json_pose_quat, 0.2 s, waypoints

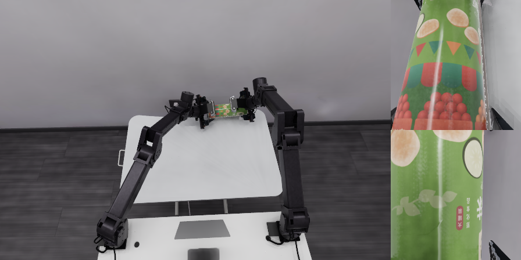R 585 -229 31, 32 38 -87, 92 8 38, 77. L 575 -79 27, 32 -78 -54, -90 -7 -42, 77. Camera -83 7 976, 51 0 -86, -4 -100 -2
{"right": {"position": [0.585, -0.229, 0.031], "rotation": [0.001, -0.628, -0.734, -0.256], "gripper": 0.077}, "left": {"position": [0.575, -0.079, 0.027], "rotation": [0.155, 0.575, -0.663, 0.453], "gripper": 0.077}}

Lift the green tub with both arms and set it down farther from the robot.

{"right": {"rotation": [0.001, -0.628, -0.735, -0.257], "gripper": 0.076}, "left": {"position": [0.576, -0.080, 0.029], "rotation": [0.154, 0.570, -0.664, 0.459], "gripper": 0.076}}
